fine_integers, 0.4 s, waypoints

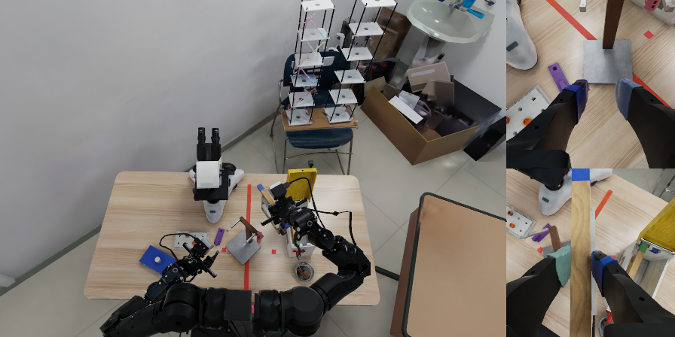R 334 -85 383, 57 37 -74, 54 -84 0, 16. L 232 122 195, 61 -54 -57, -66 -75 -1, 24. Camera -104 -26 1325, 52 1 -85, 3 -100 1
33354,-8547,38308,-26379,-7829,-10330,1588,23220,12215,19477,23662,-9048,12349,2412

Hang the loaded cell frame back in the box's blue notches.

36957,-20077,29220,-28413,-2343,-11567,0,23232,12214,19505,23665,-9060,12361,2436
